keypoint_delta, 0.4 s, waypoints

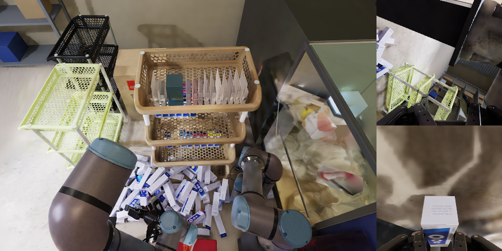R 442 1550 647, 37 65 66, -87 0 49, 41. L -262 991 230, -87 27 41, -41 -87 -29, 60. Camera 1028, 0 83 56, 100 1 0

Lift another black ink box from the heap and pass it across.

R400428387473456550542464505 L500500500502504501498496499
